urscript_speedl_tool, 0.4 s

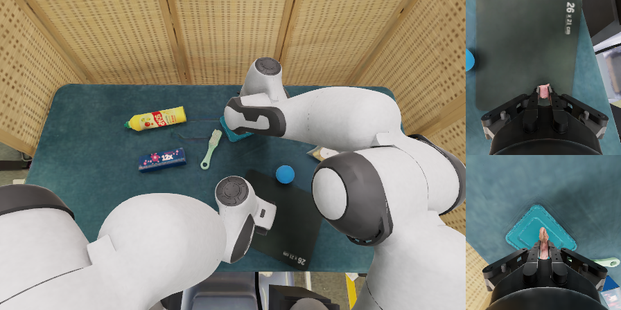R 44 835 471, -16 99 5, -33 0 -94, 14. L 60 835 109, 17 98 -5, -33 1 -94, 16. Camera 865, 1 93 37, 100 -1 0

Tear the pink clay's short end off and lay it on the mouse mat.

speedl(in_tool([0.000, 0.000, 0.000, 0.00, 0.00, 0.00]), a=5) # right
rq_move(242) # right
speedl(in_tool([0.000, 0.001, 0.000, 0.01, 0.00, 0.00]), a=5) # left
rq_move(242) # left
